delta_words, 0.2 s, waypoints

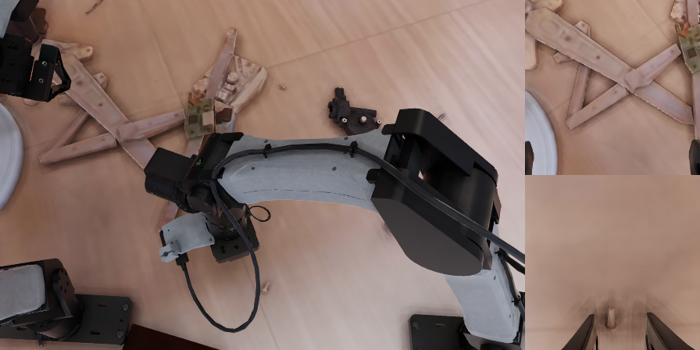R -48 691 248, 1 100 -1, -35 1 94, 31. L -311 460 402, 11 87 48, 97 0 -24, 97. Camera 709, 0 88 48, 100 0 0

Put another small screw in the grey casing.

R left 1 down 4 near 5 ccw 1 tipright 1 open 1 L right 0 tipaway 0 open 1
